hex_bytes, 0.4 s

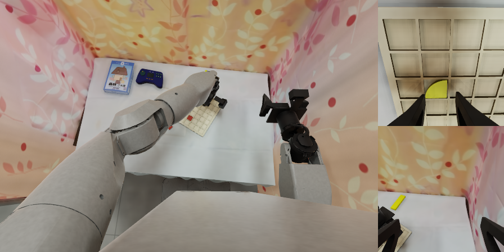R 310 591 280, 2 38 92, 100 0 -2, 89. L 89 917 405, -1 100 -2, -53 -3 -85, 33. Base. Head 0 74. Camera 942, 0 96 28, 100 0 0

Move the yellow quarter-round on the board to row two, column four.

80080080080080080002C7F77DA7E081180C7FD9DF800800800800800
